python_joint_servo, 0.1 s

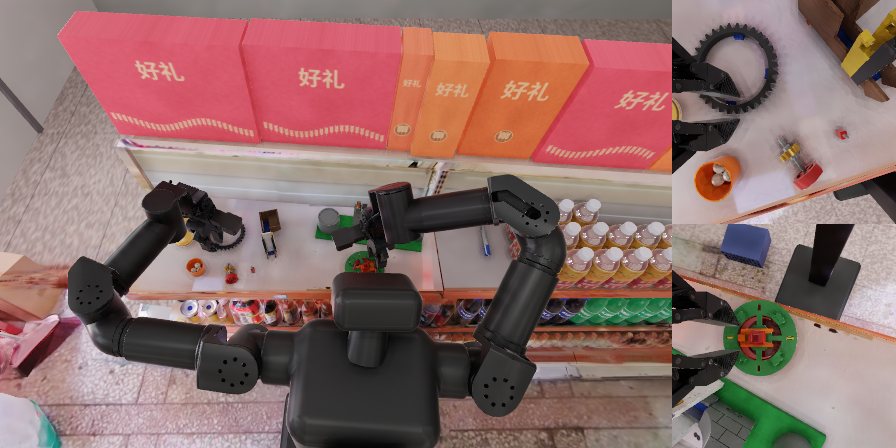R joints -130 -21 114 -122 -64 57 45, 349 -40 71, 1 -3 -100, 92 39 0, 32. L joints -132 86 -135 -104 0 -1 -81, 388 458 21, 0 1 -100, -95 31 0, 28. Camera -167 46 1088, 53 3 -85, 8 -100 1
right.servo_j([-2.265, -0.373, 1.987, -2.129, -1.115, 0.994, 0.782])
right.gripper.move(0.032)
left.servo_j([-2.304, 1.504, -2.364, -1.820, -0.007, -0.016, -1.410])
left.gripper.move(0.028)

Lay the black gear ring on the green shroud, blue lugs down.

right.gripper.move(0.033)
left.servo_j([-2.300, 1.502, -2.366, -1.811, -0.001, -0.027, -1.407])
left.gripper.move(0.002)
